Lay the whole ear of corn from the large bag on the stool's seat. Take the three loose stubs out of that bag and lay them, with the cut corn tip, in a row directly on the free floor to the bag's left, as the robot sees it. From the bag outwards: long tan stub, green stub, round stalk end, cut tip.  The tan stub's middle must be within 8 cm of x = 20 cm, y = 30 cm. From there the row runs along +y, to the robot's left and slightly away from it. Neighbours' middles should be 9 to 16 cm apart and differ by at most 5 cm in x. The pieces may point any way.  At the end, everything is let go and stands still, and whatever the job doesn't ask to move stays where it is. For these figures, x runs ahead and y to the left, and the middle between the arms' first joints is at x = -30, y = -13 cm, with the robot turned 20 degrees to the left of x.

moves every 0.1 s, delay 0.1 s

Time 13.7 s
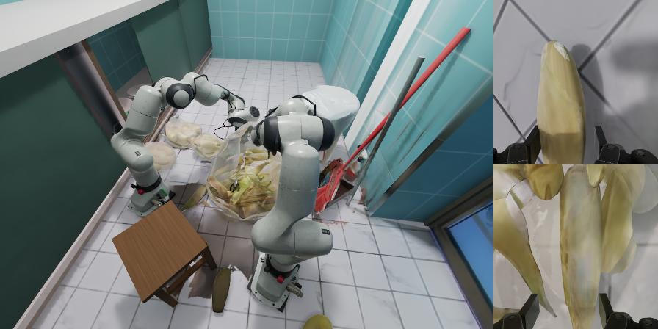C548 R536728473502599515509485598062e536597365 L485738523472589535552545427054e417609453

R502529516 L512454498
R502519514 L508447502497508497500
R502511513 L503446505492514495500
R502506512 L494449511488520494500
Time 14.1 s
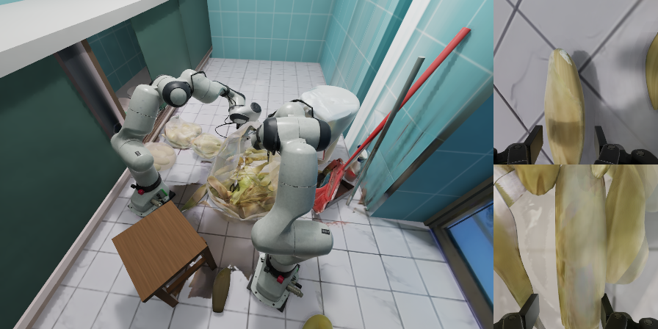C548 R536736474502599515509485598062e537601370 L488729521475590534551543425054e414605451

R502505512 L486453515486522492500
R502506510 L483456518485524491500
R501506507 L482458518485524491500
R500505504 L486462515488522492500
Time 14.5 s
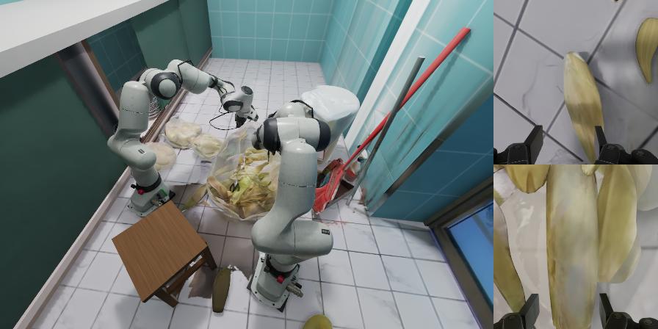C548 R537736476502599517509483598062e537602371 L484717525487597522537525411054e404598451

R498502501 L490467512491519493500
R497500500 L497477506496513495500
R498498499 L502486501499508497500
R499497499 L504491498501505499500
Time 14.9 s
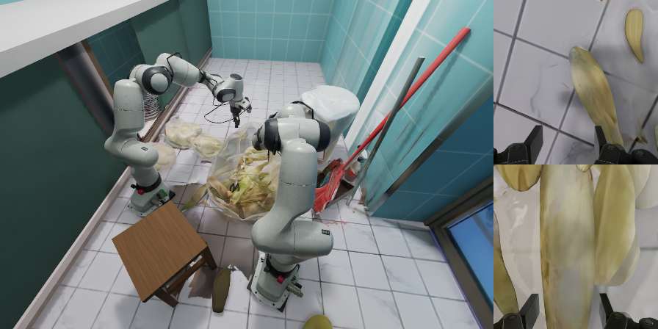C548 R537738477501598518509482598062e538604372 L480709529496599513523513404054e396595452

R500498498 L505493498501503499500
R500498498 L504492500501503499500
R500498497 L503492502502502499500
R500498497 L502492503
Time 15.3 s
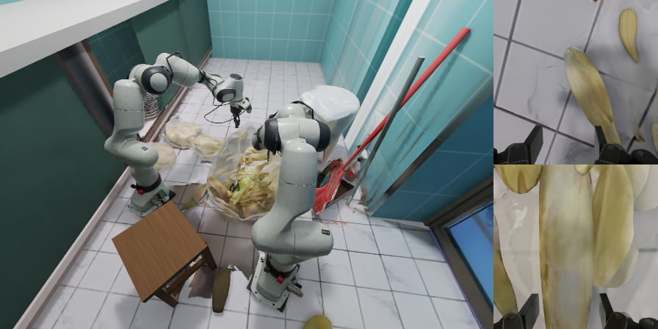C548 R537738478501598518509482598062e538604372 L481709528496599512521512403054e396594452

R500498497 L502493502
R500498497 L501496501
R500498497
R500498497
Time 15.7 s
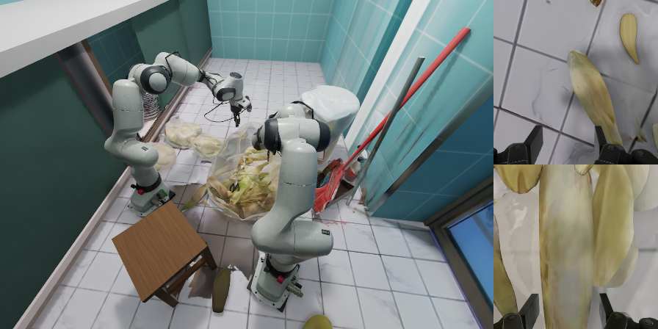C548 R537738478501598518509482598062e538604372 L481707529497599513520514403054e396594451

R500499497 L499502500
R500499497 L499502501
R500500497 L499501502
R500500497
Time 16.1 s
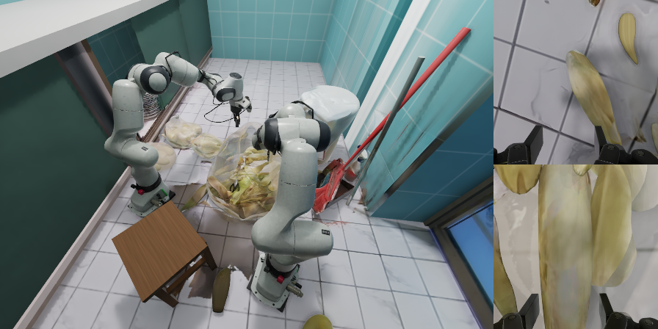C548 R537737478501598518509482598062e538603372 L481707528497599513520514403054e396593451

R500500497
R500500497
R500500498
hold
